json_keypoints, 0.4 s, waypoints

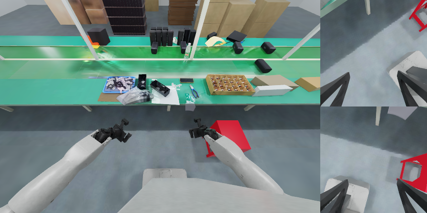R 440 -222 113, 47 13 -88, 26 -96 0, 89. L 405 308 165, 39 -28 -87, -59 -81 0, 89. Base. Head 0 58. Camera 161 59 904, 54 0 -84, 0 -100 0
{"right": {"points": [383.7, -237.1, 217.7, 425.3, -169.0, 112.8, 454.0, -274.2, 112.6]}, "left": {"points": [358.2, 342.2, 269.9, 373.5, 264.1, 164.8, 437.4, 352.5, 165.0]}, "base": [0.0, 0.0, 0.000], "head": [0.000, 1.008]}

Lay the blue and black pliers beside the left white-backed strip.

{"right": {"points": [383.7, -237.1, 217.6, 425.1, -168.6, 112.8, 454.1, -274.4, 112.5]}, "left": {"points": [358.3, 342.2, 269.9, 373.6, 264.2, 164.9, 437.5, 352.6, 165.1]}, "base": [19.7, -2.9, 0.000]}
